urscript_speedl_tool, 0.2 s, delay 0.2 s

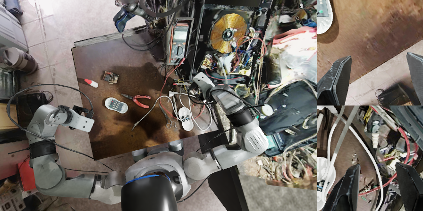R 190 618 106, -15 97 19, 78 0 62, 36. L -309 603 -9, 16 98 -8, -37 -2 -93, 54. Camera 705, 1 100 8, 100 -1 0

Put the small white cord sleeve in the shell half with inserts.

speedl(in_tool([0.007, -0.001, 0.065, 0.01, 0.02, 0.00]), a=5) # right
rq_move(173) # right
speedl(in_tool([0.000, 0.000, 0.000, 0.00, 0.00, 0.00]), a=5) # left
rq_move(86) # left
